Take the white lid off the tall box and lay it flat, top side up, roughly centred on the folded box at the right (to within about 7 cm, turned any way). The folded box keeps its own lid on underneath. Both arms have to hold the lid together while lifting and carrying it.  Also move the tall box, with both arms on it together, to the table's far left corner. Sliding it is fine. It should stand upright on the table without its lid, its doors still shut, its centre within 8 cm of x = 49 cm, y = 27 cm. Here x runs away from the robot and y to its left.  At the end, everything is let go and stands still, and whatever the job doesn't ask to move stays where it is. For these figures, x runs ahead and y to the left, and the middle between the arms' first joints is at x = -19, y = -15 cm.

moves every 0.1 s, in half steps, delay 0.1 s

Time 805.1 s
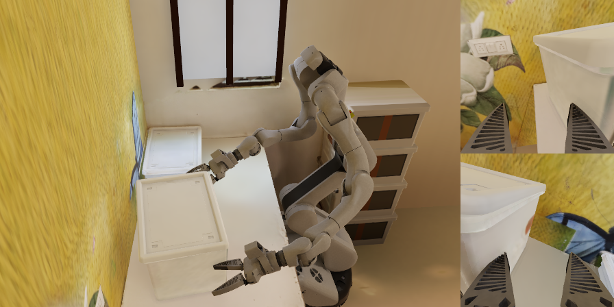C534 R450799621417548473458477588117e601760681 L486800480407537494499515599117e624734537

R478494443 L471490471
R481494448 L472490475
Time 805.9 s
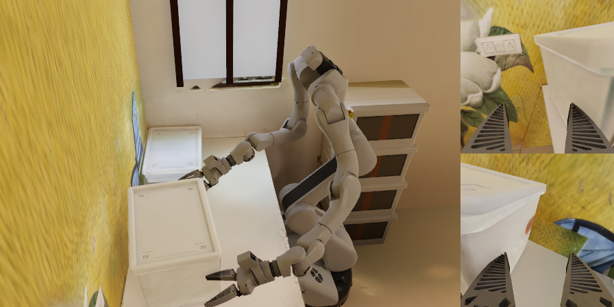C534 R443799610417548472457477587117e590760678 L480800469408538493498515599117e611733533

R500494478 L487492505
R500494476 L490492503
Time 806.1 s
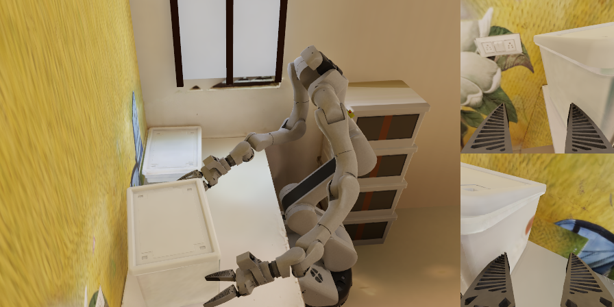C534 R443799609417548472457477587117e589760677 L479800468408538493498515599117e610733533

R501494474e481504506 L490492501
R501496474e479504510 L488492501
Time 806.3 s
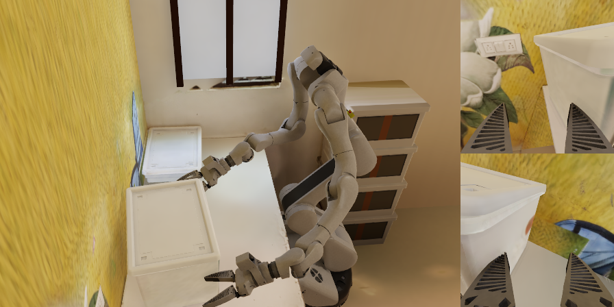C534 R442799608417548472457477588117e588760677 L479800467408537493498515599117e609733532

R500494480 L489492507
R502494484 L493492511
